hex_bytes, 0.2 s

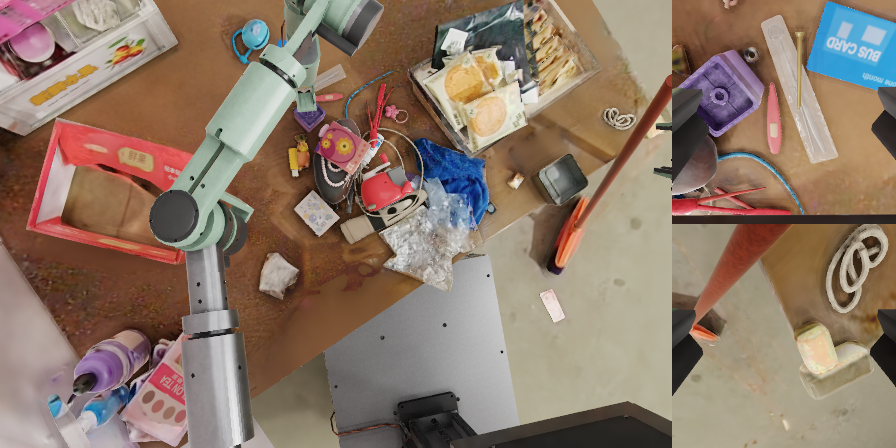R 733 881 176, -4 96 27, -15 -27 95, 75. L 15 867 289, 1 100 -1, -14 1 99, 75. Camera 960, 9 100 2, 100 -9 0

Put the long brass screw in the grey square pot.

80080080080080080000081C83082A8037FE7E486D
